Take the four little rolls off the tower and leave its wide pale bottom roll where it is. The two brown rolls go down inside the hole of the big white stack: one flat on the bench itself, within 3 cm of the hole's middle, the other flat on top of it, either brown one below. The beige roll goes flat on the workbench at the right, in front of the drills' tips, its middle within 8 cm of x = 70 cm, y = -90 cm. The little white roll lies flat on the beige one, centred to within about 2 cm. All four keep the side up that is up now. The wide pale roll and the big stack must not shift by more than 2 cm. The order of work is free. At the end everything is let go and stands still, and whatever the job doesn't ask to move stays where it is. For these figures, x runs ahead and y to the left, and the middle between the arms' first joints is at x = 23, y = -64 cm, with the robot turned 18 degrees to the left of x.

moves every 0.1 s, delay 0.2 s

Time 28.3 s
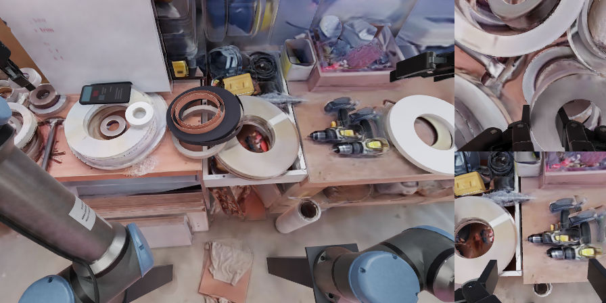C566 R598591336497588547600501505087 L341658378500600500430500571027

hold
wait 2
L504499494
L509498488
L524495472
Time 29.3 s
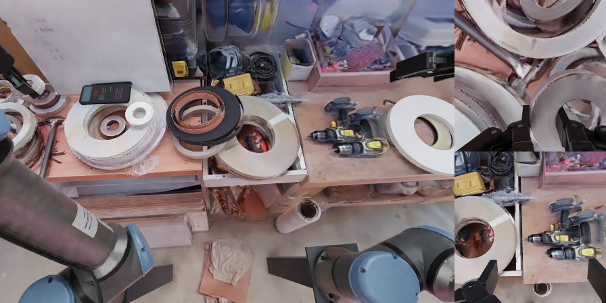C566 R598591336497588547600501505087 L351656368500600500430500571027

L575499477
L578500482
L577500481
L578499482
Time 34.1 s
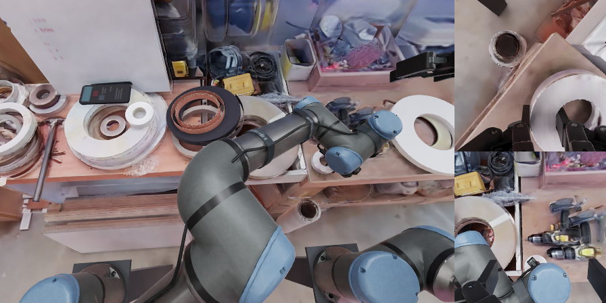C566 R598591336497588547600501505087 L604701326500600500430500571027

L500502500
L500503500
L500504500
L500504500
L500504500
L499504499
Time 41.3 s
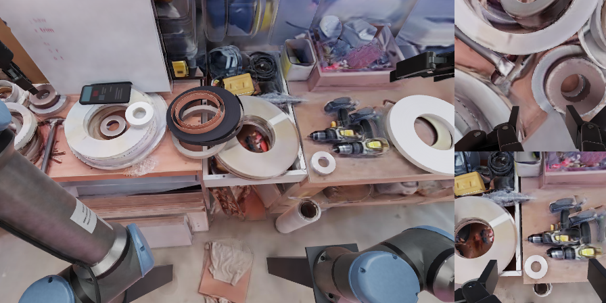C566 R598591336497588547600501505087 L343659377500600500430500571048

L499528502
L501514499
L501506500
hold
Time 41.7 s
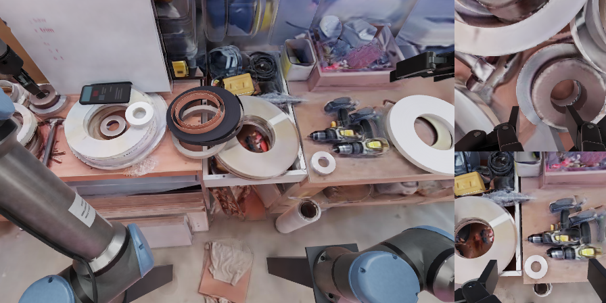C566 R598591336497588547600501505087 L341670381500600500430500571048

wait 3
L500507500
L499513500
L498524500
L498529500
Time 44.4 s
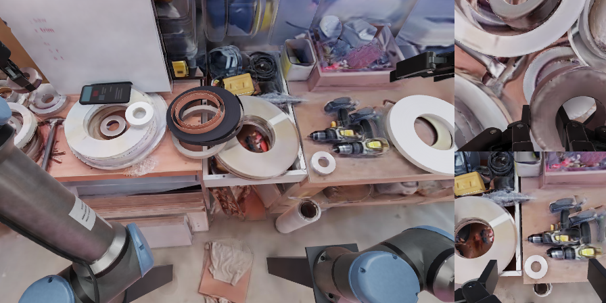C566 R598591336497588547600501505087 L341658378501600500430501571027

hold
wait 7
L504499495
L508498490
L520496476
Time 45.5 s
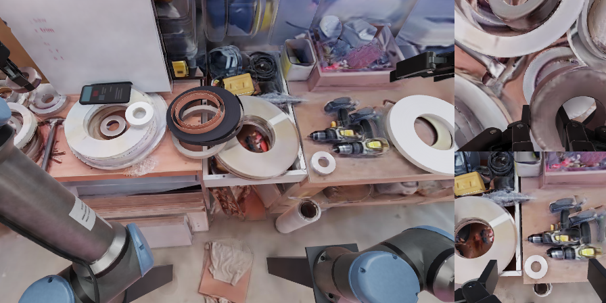C566 R598591336497588547600501505087 L341658378500600500430500571027

L528495466
L546494459
L555495461
L567497468
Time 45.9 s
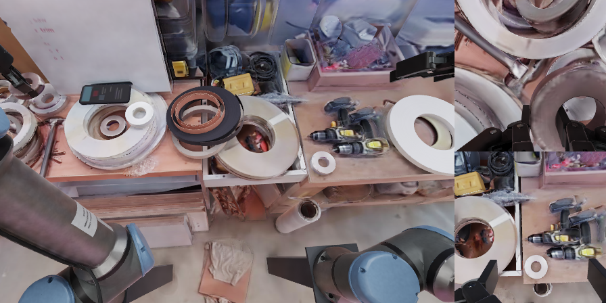C566 R598591336497588547600501505087 L349656369500600500430500571027

L570499476
L573499482
L573500482
L573500482
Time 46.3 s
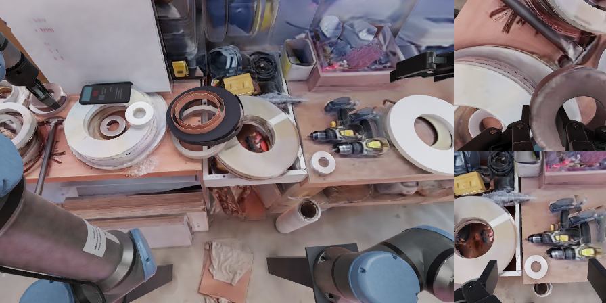C566 R598591336497588547600501505087 L373655358500600500430500571027

L573501482
L564503484
L556507486
L535522491
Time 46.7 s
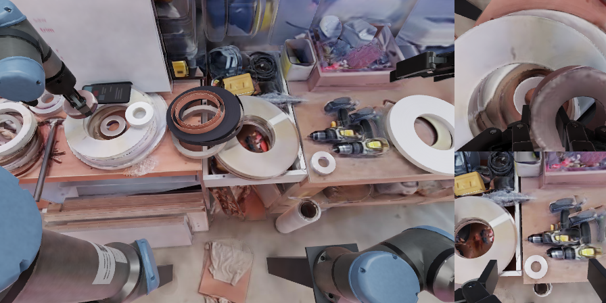C566 R598591336497588547600501505087 L399655352500600500430500571027

L522535495
L506547499
L502550501
L494546506
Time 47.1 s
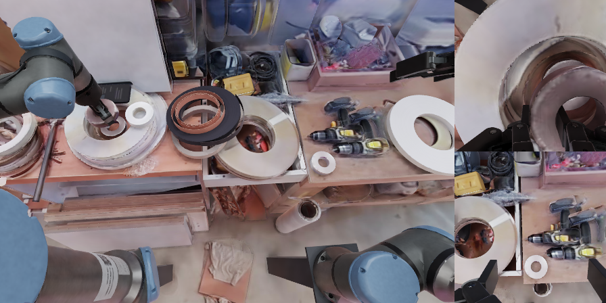C566 R598591336497588547600501505087 L412663349500600500430500571027

L490541511
L491529510
L495522505
L498511501
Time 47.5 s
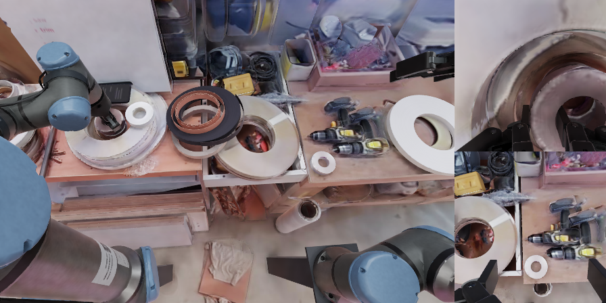C566 R598591336497588547600501505087 L410679351500600500430500571027

L499507500
L500503500500500500514
L500502500500500500508
L500501500500500500508
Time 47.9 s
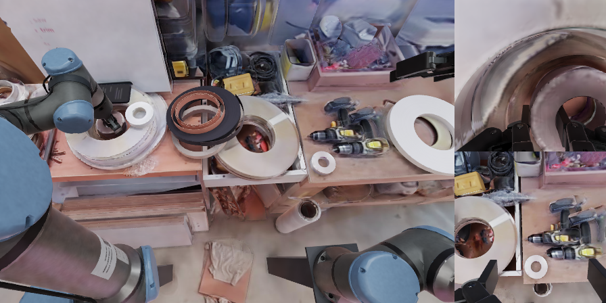C566 R598591336497588547600501505087 L409683352500600500430500571027

hold
hold
hold
L500495500
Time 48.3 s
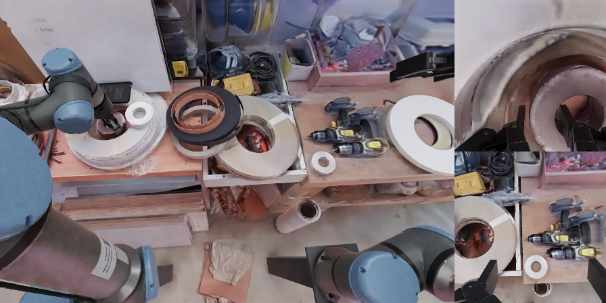C566 R598591336497588547600501505087 L409683352500600500430500571035

L500488500
L500469500500500500513
L500455500500500500513
L500441501500500500512
L501438501
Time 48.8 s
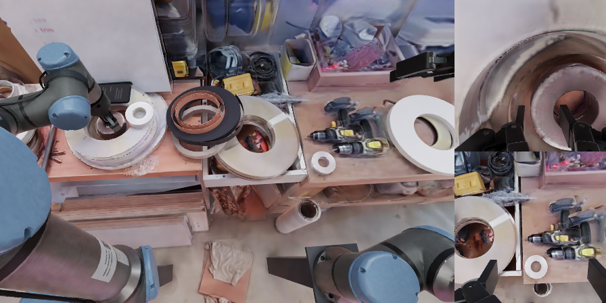C566 R598591336497588547600501505087 L409676352500600500430500571042

L511450501
L521464500
L542484499
L555492499
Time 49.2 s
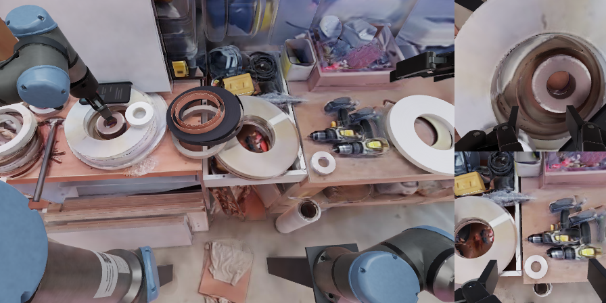C566 R598591336497588547600501505087 L411657352500600500430500571048

L562500499
L557500499
L541500500
L528500500
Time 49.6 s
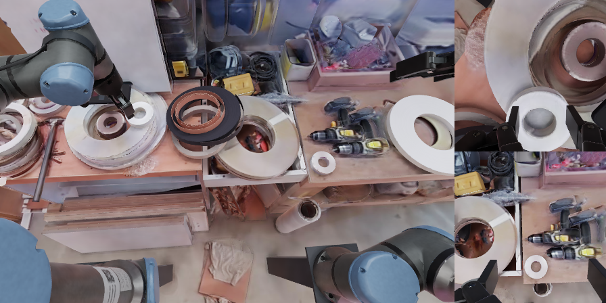C566 R598591336497588547600501505087 L430654352500600500430500571048

L511501500
L505501500
hold
hold
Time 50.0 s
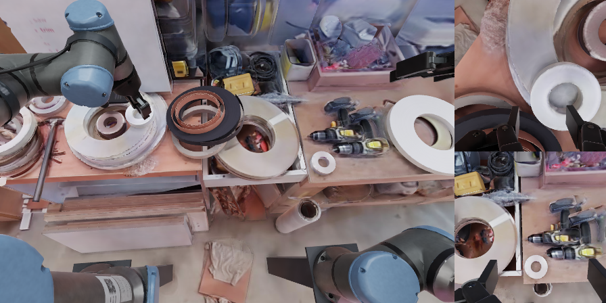C566 R598591336497588547600501505087 L439654352500600500430500571048

L500507500
L500513500
L500524499
L500529498
L500528498
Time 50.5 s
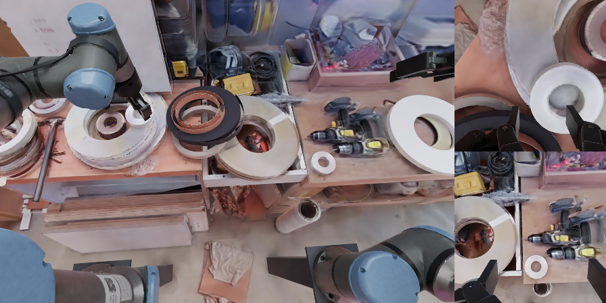C566 R598591336497588547600501505087 L439657352500600500430500571048

L500522499
L500513500500500500460
L500508499500500500460
L500501499500500500460
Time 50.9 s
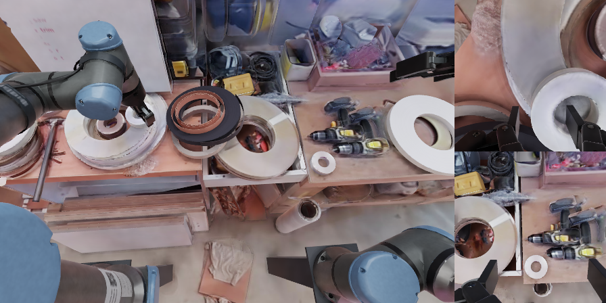C566 R598591336497588547600501505087 L439665352500600500430500571047

L500498499500500500469
L501488496500500500474
L501477494500500500474
L501474494500500500474
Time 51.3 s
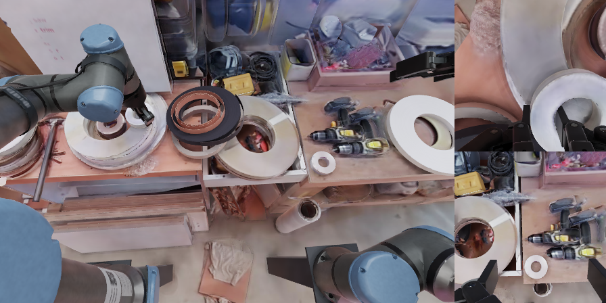C566 R598591336497588547600501505087 L439666351500600500430500571026

L501479495
L501489497
L501495499
hold
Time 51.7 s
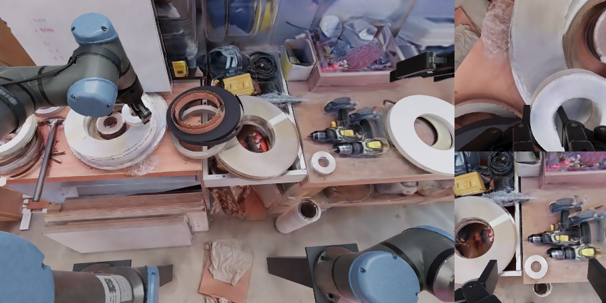C566 R598591336497588547600501505087 L440659349500600500430500571026

hold
L508499498
L515498495
L535498489
L549498484
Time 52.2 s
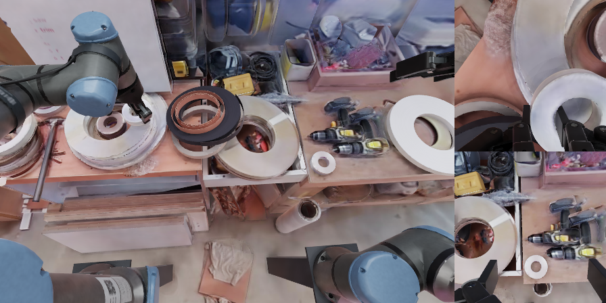C566 R598591336497588547600501505087 L441658349500600500430500571026

L566498479
L570498477
L575497476
L574498477
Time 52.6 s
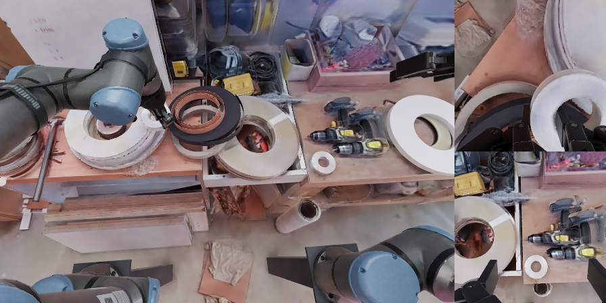C566 R598591336497588547600501505087 L460657343500600500430500571026

L575498477
L574498477
L575500478
L575501480
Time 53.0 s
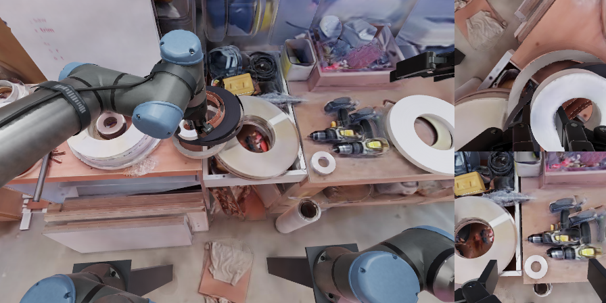C566 R598591336497588547600501505087 L487656335500600500430500571026

L576506483
L576508486
L576514491
L577517495
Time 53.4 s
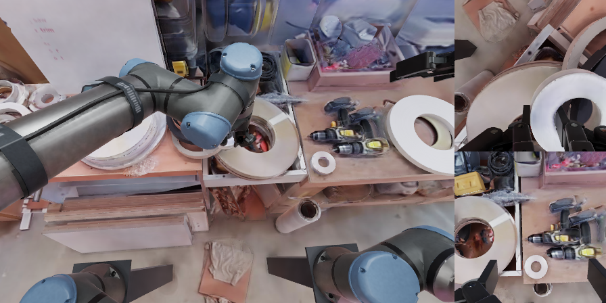C566 R598591336497588547600501505087 L514657329500600500430500571026

L575523499
L574525502
L572528506
L571530509
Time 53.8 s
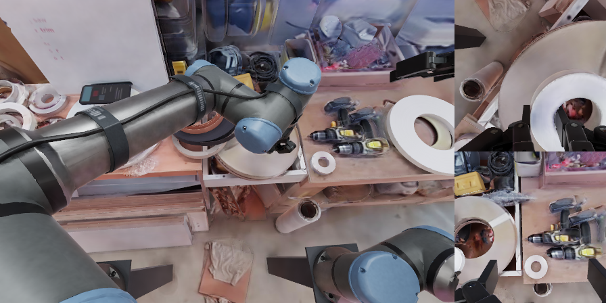C566 R598591336497588547600501505087 L542663328500600500430500571026

L571532510
L570532510
L565530509
L560529509
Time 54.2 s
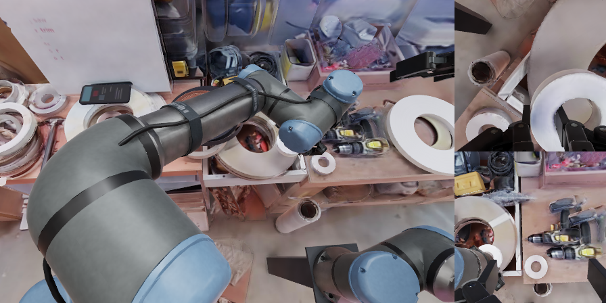C566 R598591336497588547600501505087 L568674331500600500430500571026

L543521506
L529515504
L511506501
L505503500
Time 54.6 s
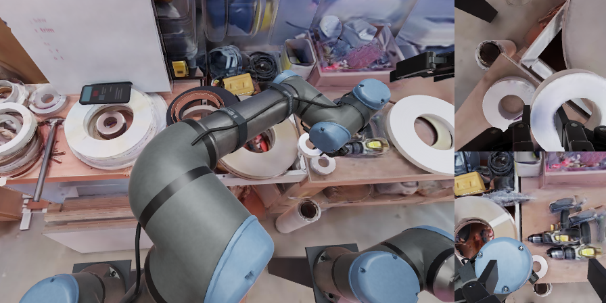C566 R598591336497588547600501505087 L588683335500600500430500571026

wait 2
L504502497
L509503494
L523506487
L532509481
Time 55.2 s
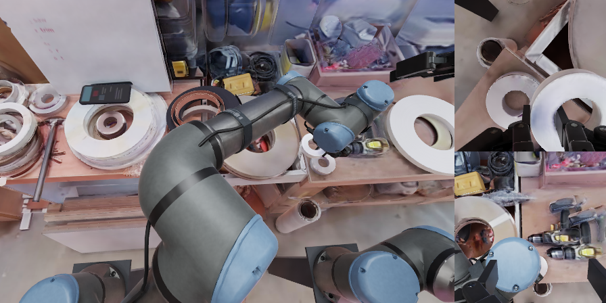C566 R598591336497588547600501505087 L590684335500600500430500571026

L536516479
L532521481
L520525488
L510526494
